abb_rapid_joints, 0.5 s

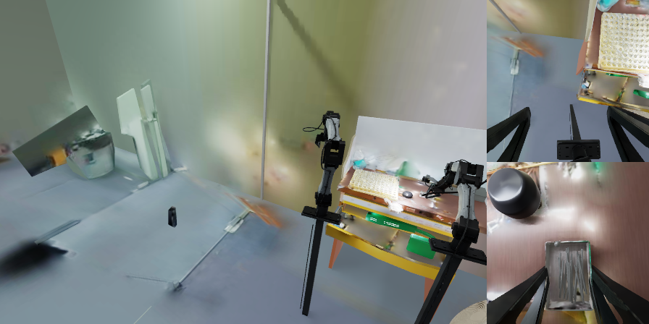R joints -5 148 127 -67 -29 -81, 508 -271 22, 7 48 -87, 98 -21 -4, 53. L joints 14 76 99 -84 6 12, 274 359 326, 49 0 -87, 0 -100 0, 98. Camera -1213 213 866, 82 40 -42, 44 -90 0
T_ROB_R: MoveAbsJ [-4.7,147.5,127.4,-67.4,-28.9,-81.2], vmax, fine, tool0;
T_ROB_R: g_MoveTo 52.6;
T_ROB_L: MoveAbsJ [13.7,76.4,99.0,-83.9,6.5,12.2], vmax, fine, tool0;
T_ROB_L: g_MoveTo 98.2;

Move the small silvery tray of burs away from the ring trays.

T_ROB_R: MoveAbsJ [-4.8,147.0,126.4,-66.1,-29.5,-81.3], vmax, fine, tool0;
T_ROB_R: g_MoveTo 48.3;
